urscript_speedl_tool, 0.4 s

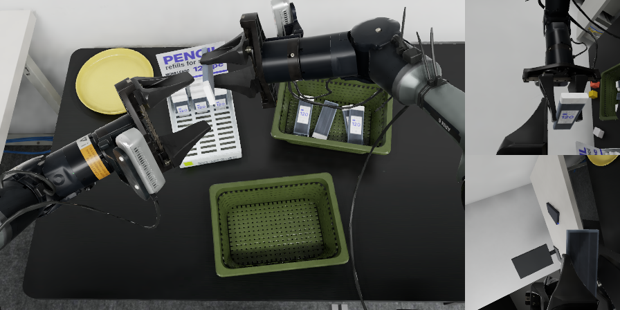R -46 502 368, -96 27 10, 22 91 -35, 31. L -72 487 297, 85 3 52, 19 91 -37, 75. Camera 847, -3 91 42, 100 4 0

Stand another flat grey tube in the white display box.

speedl(in_tool([0.000, -0.001, 0.001, 0.00, 0.00, 0.00]), a=5) # right
rq_move(202) # right
speedl(in_tool([0.000, -0.002, 0.001, 0.00, 0.00, 0.00]), a=5) # left
rq_move(63) # left
